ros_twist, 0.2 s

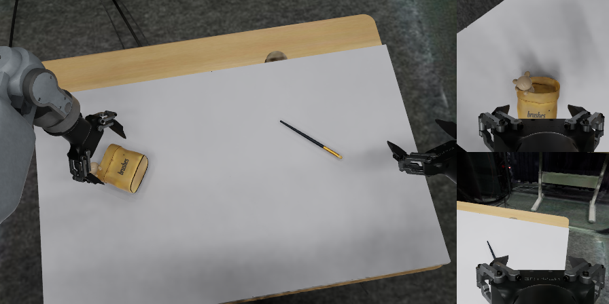R 420 -339 149, 78 22 -59, 26 -96 -2, 102. L 484 226 66, -18 -30 -94, 86 -51 0, 102. Camera 97 63 1137, 32 -6 -94, -17 -99 0

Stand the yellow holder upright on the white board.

right_twist: {linear: {x: 0.000, y: 0.000, z: 0.000}, angular: {x: 0.00, y: 0.00, z: 0.00}}
right_gripper: {position: 0.102}
left_twist: {linear: {x: -0.013, y: -0.020, z: -0.058}, angular: {x: 0.00, y: 0.00, z: 0.00}}
left_gripper: {position: 0.102}
